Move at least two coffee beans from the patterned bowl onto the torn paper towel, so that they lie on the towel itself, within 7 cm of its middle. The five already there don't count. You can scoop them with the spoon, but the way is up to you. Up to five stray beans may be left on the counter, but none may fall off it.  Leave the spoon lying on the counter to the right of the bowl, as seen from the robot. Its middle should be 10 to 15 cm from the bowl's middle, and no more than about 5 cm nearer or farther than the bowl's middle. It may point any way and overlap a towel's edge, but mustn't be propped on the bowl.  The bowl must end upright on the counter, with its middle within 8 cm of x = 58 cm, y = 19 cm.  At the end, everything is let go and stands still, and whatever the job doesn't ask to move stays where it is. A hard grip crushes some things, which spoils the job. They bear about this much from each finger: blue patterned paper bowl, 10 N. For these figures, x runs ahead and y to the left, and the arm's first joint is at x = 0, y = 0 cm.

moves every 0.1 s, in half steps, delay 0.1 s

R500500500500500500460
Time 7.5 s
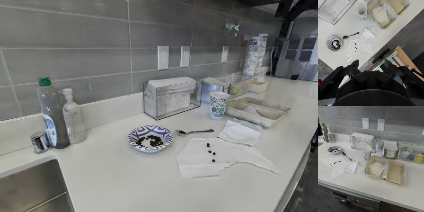C521 R582502345501600504600500492085

R500500500500500500460
R500500500500500500460
hold
R500500500500500500460
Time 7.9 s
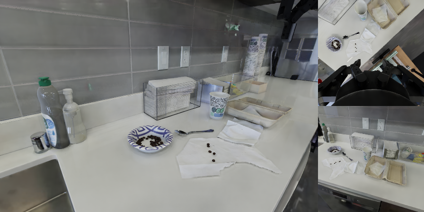C521 R582502345501600504600500492065

R500500500500500500468
R500500500500500500480
R500500500500500500480
R500500500500500500490
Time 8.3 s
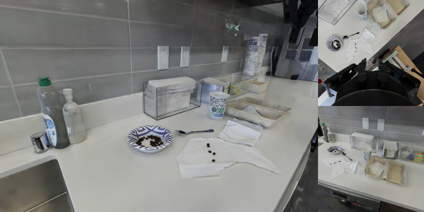C521 R582502345501600504600500492031

R492504509500496500500
R468518533500484500500
R429540568499466499500
R379574603499444499500
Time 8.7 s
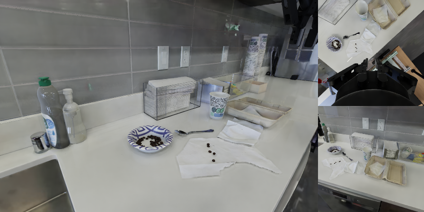C521 R581502347500600504600500494025

R322612629496424499500
R347600605497436500500
R304634604496424499500
R266672589496414499500
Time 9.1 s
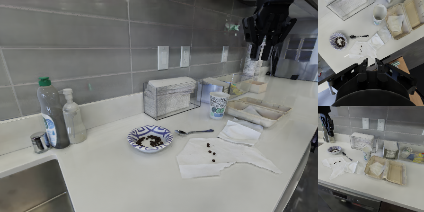C521 R565512360500600503598499520025

R305646565499430499500
R271684546499420499500
R328642524499440499500
R299676505499430499500
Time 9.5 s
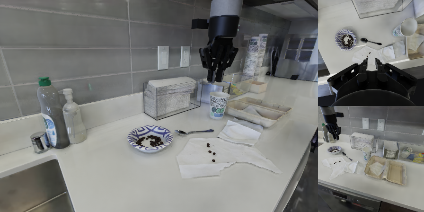C521 R540530369500600502587499549025

R349636496497448500500
R324668479497438500500
R318684462496436499500
R355652464499448499500
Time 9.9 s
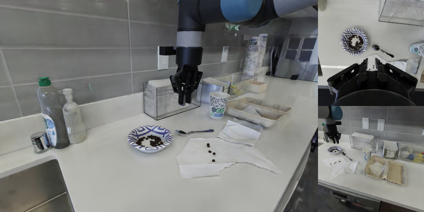C521 R519549370500600501572500569025

R363648455499452499500
R396618459499462499500
R429584468499474499500
R456554480499484499500
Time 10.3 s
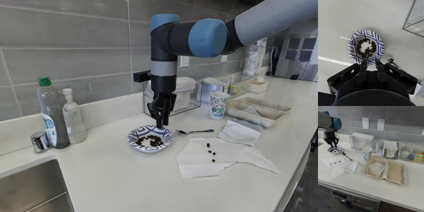C521 R502566365500600500556500583025

R476530488499490499500
R489516495
R496510496
R497506497
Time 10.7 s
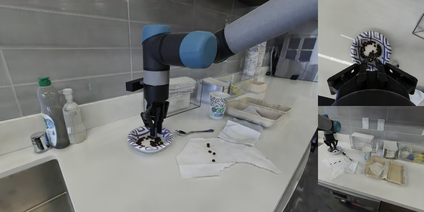C521 R498571363500600500552500586025

R499504499
hold
hold
hold
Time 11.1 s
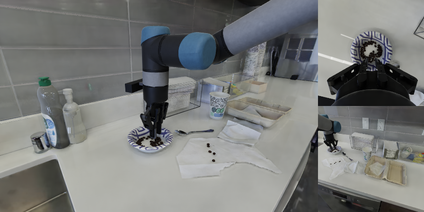C521 R498572363500600500551500586025

hold
R487514507
R465540522
R453556529
R458550526
R471536519
R482520510
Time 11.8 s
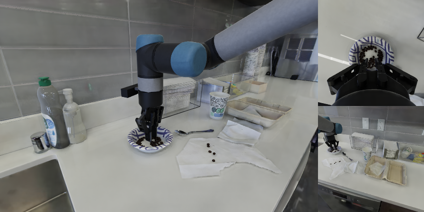C521 R494577366501600500551500586025

R492510506
R494504503
hold
hold
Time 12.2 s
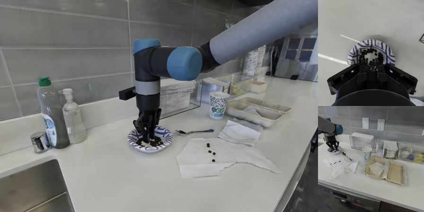C521 R492579367501600500551500586025

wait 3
R500502500
R501504501
R501506501
R501506501
R501508501
R501510501
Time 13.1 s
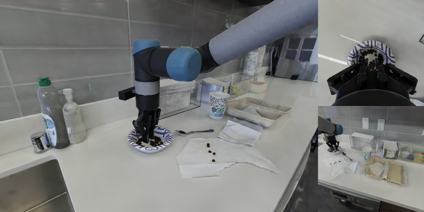C521 R492579367500600500551500586025

R503510500
R503512500
R503510500
R504510498
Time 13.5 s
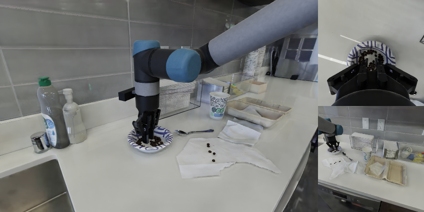C521 R491580367500600500551500586025

R504508498
R504508498
R504508498
R504508498
R503508500
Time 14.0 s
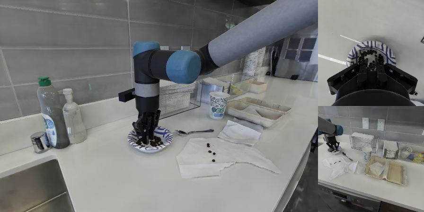C521 R492580367500600500551500586025

R503506500
R501506501
R501504501
hold
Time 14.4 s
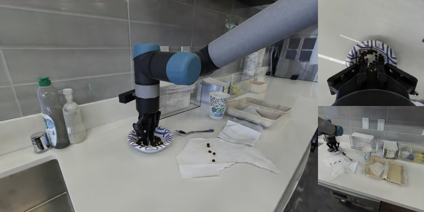C521 R492581367500600500551500586025

R501502501
R500500500
hold
R500498500
R501496499
R501494499
R501492499
R500490500
R500488500
R499488501
R499488501
R499488501
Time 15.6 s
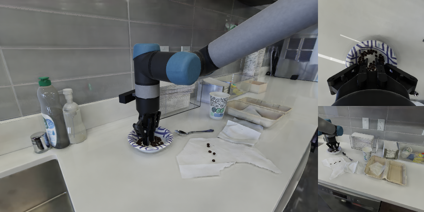C521 R492581367501600499551500586025

R506490500
R520494491
R527498487
R525498488
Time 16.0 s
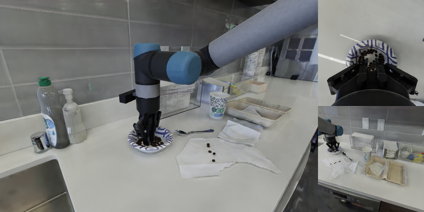C521 R492581367501600499551500586025

R518498493
R511496497
R507496498
R504496498
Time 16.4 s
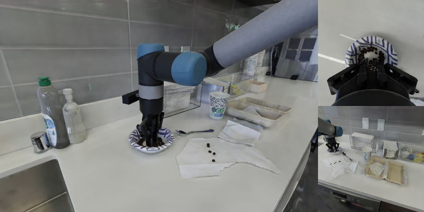C521 R495581365501600499551500586025

R503496500
R501496501
R501496501
hold
hold
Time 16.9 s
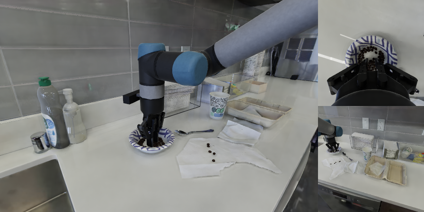C521 R495581365501600500551500586025

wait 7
R500502500
R500504500
R500504500500500500490
R500504500500500500490
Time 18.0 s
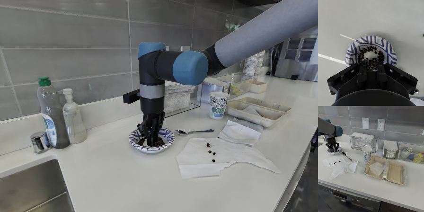C521 R495581365500600500551500586025

R500504500500500500484
R500504500500500500484
R501504499500500500483
R501504499500500500485
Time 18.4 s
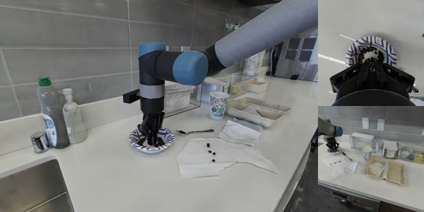C521 R495581365500600500551500586015

R501504499500500500489
R501504499500500500490
R501502499500500500491
R501502499500500500493
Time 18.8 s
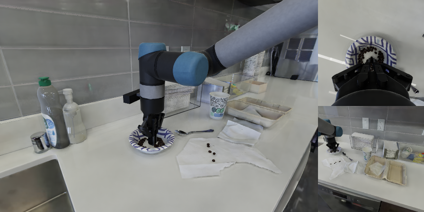C521 R495581365500600500551500586007

R501486499499500499493
R501470499499500499493
R508442497
R514416497
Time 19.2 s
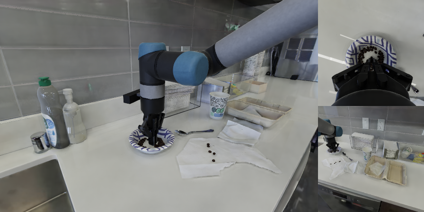C521 R496580365500600500551500586007

R530396492
R542384488
R537406491
R528430494
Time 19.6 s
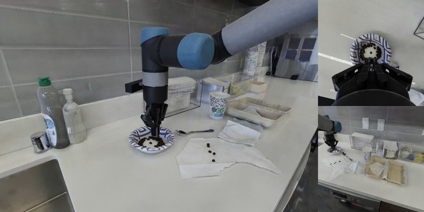C521 R499570364501600499551500586007

R517456497
R508474500
R503484500
R501490501
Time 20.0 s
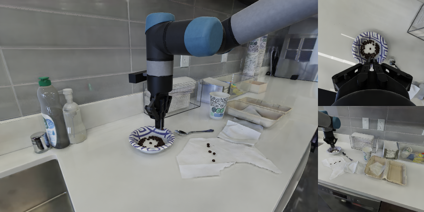C521 R501564363501600499551500586007

R500492500
R499494501
R499496501
hold
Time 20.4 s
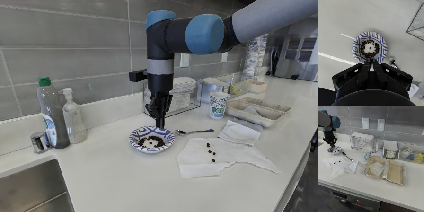C521 R502563363501600499551500586007

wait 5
R511504500500498500493
R542510496500490500493
R588520492500478500493
R638530483500464500493
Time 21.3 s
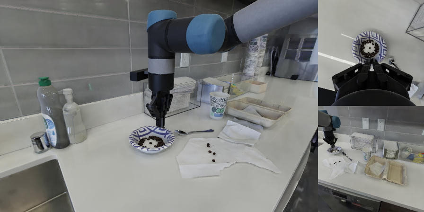C521 R503563363500600500550500587007

R682542469500452500493
R710554451500444500493
R721564434500442500493
R712568423500442500495
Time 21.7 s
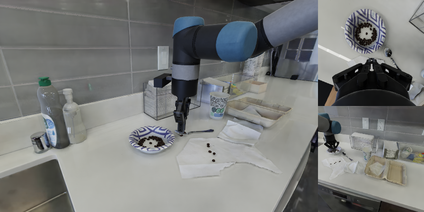C521 R522567361500600500534500594005

R685566422500448500494
R641554433500460500494
R500500500500500500494
R500500500500500500494
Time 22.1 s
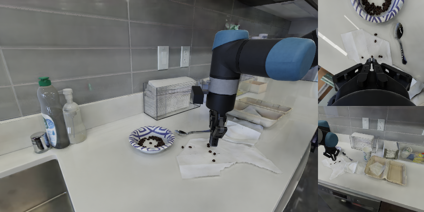C521 R544574353500600500513500599005

R479492510
R492498503
hold
R500504497
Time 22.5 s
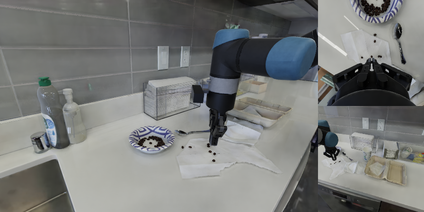C521 R543573354500600501515499599005

R500504497
R500504497
R500504497
R500504497
R500504497
hold
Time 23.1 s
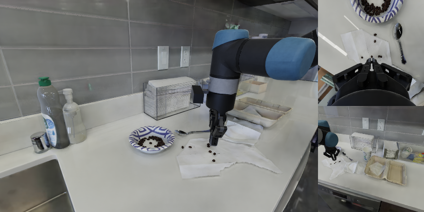C521 R543574354500600500515500599005

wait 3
R510506496
R520512491
R528516488
R534518485
R527514489
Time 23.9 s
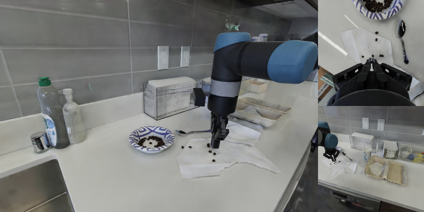C521 R545576352500600500514500599005

R525516491
R521518492
R520520494
R517516497500500500494
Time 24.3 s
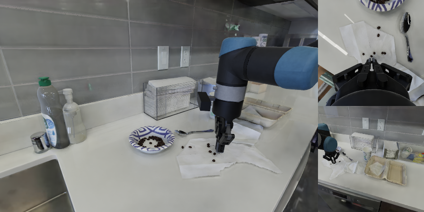C521 R548578351500600500514500599005

R513512498500500500514
R508508500500500500508
R504504501500502500517
R503502503500502500517
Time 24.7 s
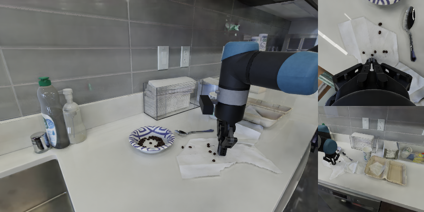C521 R549580350500600499514501599009

R500488503500502500510
R499474504500502500508
R486462506
R473450508
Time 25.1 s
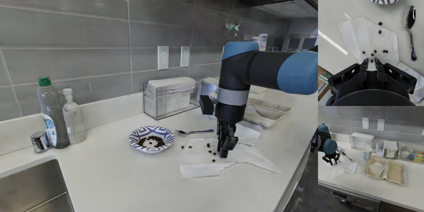C521 R549580350501600499515501599023

R475456509
R479466508
R486476506
R492484506
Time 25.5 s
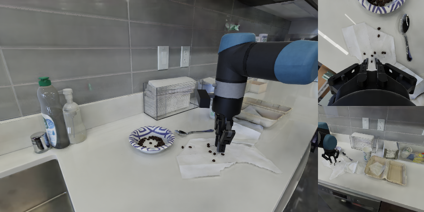C521 R547575350501600499515501599023

R496488504
R497492503
R499494501
hold
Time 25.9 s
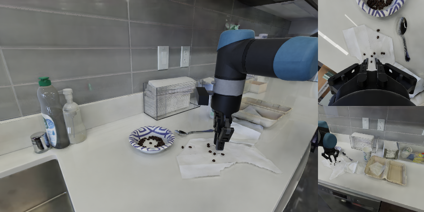C521 R546574351501600499515501599023

hold
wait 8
R480504512500504500500
R432510537500516500500
R381518558501526501500
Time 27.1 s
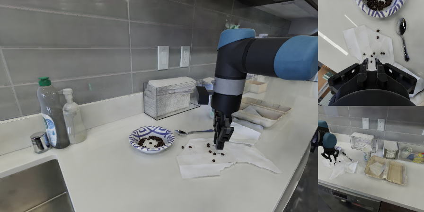C521 R545574351500600499516500599023

R366522563501530501500
R389518549501524501500
R424514533500516500500
R457508519500508500500
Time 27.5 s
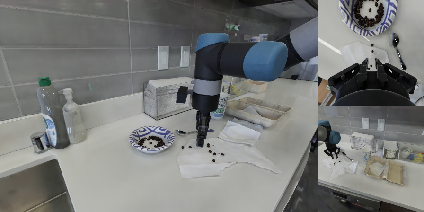C521 R532576358500600500526500597023

R476504510
R489502506
R493500504
R496500502
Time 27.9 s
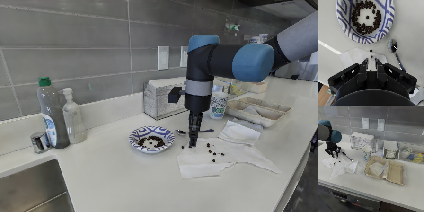C521 R528576359500600500528500596023

hold
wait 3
R499506501
R494514503
R494520503
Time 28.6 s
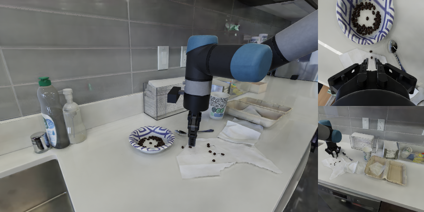C521 R528577359500600500528500596023

R492524503
R494522503
R497518500
R499514499500500500494
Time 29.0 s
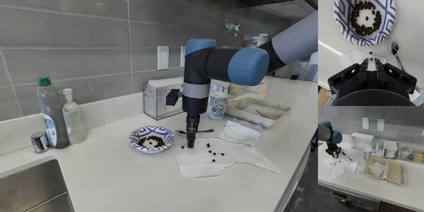C521 R527579360500600500528500596023

R501512499500500500494
R501508499500500500488
R501506499500500500488
R501504499500500500487
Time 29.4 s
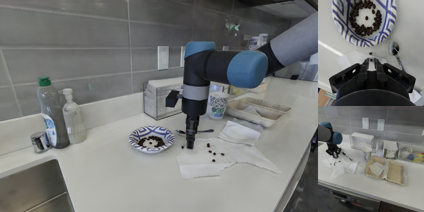C521 R527580360500600500528500596017

R501504499500500500488
R501504499500500500488
R501502499500500500489
R501502499500500500493
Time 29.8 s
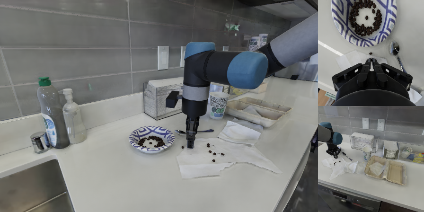C521 R527580360500600500528500596006

R500502500500500500495
hold
R500500500
R504484498
